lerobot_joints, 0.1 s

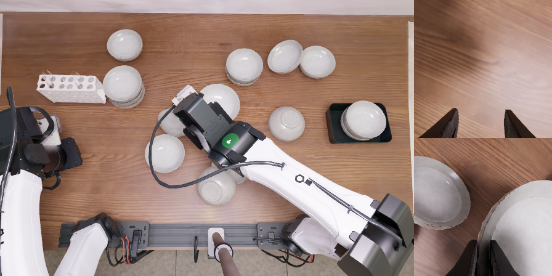R joints 48 88 64 -33 19 -1, 299 7 164, 59 18 -79, 60 -75 28, 10. L joints 25 62 48 -60 -3 2, 193 346 139, 24 16 -96, 40 -91 -6, 37. Camera 59 -4 785, 28 -1 -96, 1 -100 1
{"right_j1.pos": 47.8, "right_j2.pos": 87.5, "right_j3.pos": 64.1, "right_j4.pos": -32.7, "right_j5.pos": 19.0, "right_j6.pos": -0.9, "right_grip.pos": 11, "left_j1.pos": 25.1, "left_j2.pos": 61.5, "left_j3.pos": 48.5, "left_j4.pos": -60.3, "left_j5.pos": -2.9, "left_j6.pos": 2.3, "left_grip.pos": 38}

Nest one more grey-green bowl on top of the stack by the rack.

{"right_j1.pos": 49.4, "right_j2.pos": 94.3, "right_j3.pos": 73.4, "right_j4.pos": -30.9, "right_j5.pos": 16.7, "right_j6.pos": -6.0, "right_grip.pos": 0, "left_j1.pos": 25.1, "left_j2.pos": 61.5, "left_j3.pos": 48.5, "left_j4.pos": -60.3, "left_j5.pos": -2.9, "left_j6.pos": 2.3, "left_grip.pos": 39}
